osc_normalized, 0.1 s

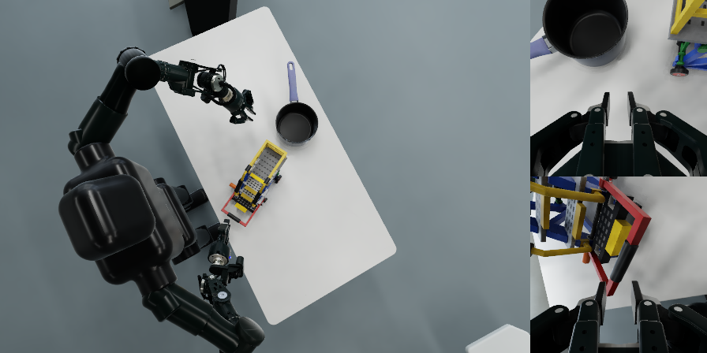R 206 -122 86, 46 62 -63, -32 -55 -77, 27. L 475 192 172, 33 -35 -88, -79 -61 -6, 24. Camera 320 -207 1512, 7 13 -99, 88 -47 0

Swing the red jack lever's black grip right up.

[0.010, 0.005, 0.000, 0.042, 0.007, -0.036, 0.37, 0.046, 0.039, 0.017, 0.000, -0.033, 0.009, 0.47]
